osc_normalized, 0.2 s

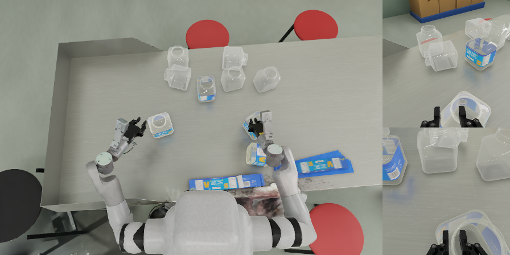R 484 -277 129, 82 11 -56, 13 -99 0, 16. L 467 268 226, 81 -46 -38, -50 -87 -1, 27. Camera 80 37 1279, 32 0 -95, -4 -100 -1

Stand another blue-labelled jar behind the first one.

[-0.002, -0.003, 0.003, 0.000, 0.000, 0.000, 1.00, 0.000, 0.000, 0.000, 0.000, 0.000, 0.000, 0.19]
